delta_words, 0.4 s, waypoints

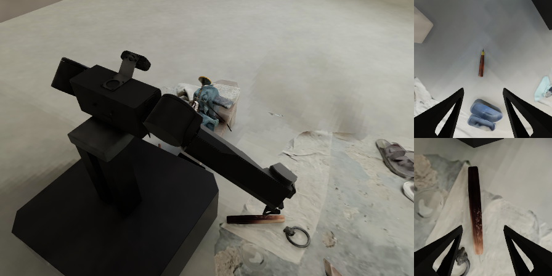R 263 1091 678, -40 91 4, 5 -2 100, 76. L -274 1105 1138, 3 99 -16, -97 -1 -23, 71. Camera 1190, 1 70 71, 100 -1 0

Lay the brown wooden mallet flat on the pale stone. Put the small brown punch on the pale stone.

R right 2 down 8 near 10 tipnear 1 ccw 3 tipright 1 close 1 L right 7 down 9 near 7 tipaway 1 cw 5 close 1
